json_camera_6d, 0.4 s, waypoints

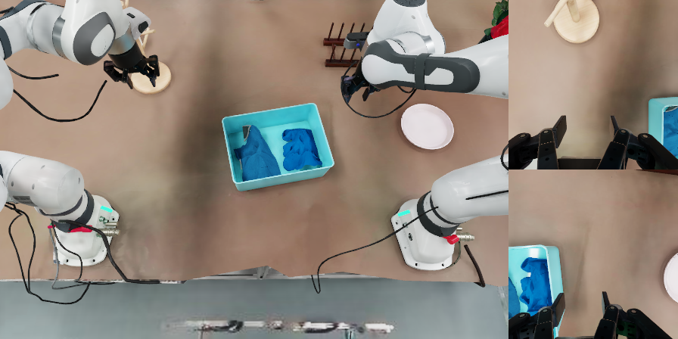R 307 -218 1051, -5 42 91, 99 -12 11, 52. L -319 -245 992, 3 36 93, 99 -12 2, 60. Camera 1094, 1 -39 -92
{"right": {"position": [0.307, -0.218, 1.051], "rotation": [-0.150, -0.902, 0.405, 0.987, -0.116, 0.107], "gripper": 0.052}, "left": {"position": [-0.319, -0.245, 0.992], "rotation": [-0.120, -0.925, 0.360, 0.992, -0.122, 0.017], "gripper": 0.060}}

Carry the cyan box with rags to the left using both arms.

{"right": {"position": [0.242, -0.136, 1.068], "rotation": [-0.172, -0.909, 0.379, 0.983, -0.130, 0.134], "gripper": 0.046}, "left": {"position": [-0.206, -0.172, 1.025], "rotation": [-0.155, -0.917, 0.368, 0.987, -0.163, 0.009], "gripper": 0.054}}
